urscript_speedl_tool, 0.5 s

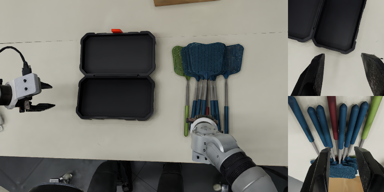R 30 790 112, 5 92 39, -99 0 12, 31. L -378 678 170, 55 82 12, 21 0 -98, 48. Camera 864, -17 96 23, 98 17 0

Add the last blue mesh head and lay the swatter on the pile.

speedl(in_tool([-0.041, 0.001, -0.109, 0.00, 0.00, 0.00]), a=5) # right
rq_move(99) # right
speedl(in_tool([0.000, 0.000, 0.000, 0.00, 0.00, 0.00]), a=5) # left
rq_move(103) # left
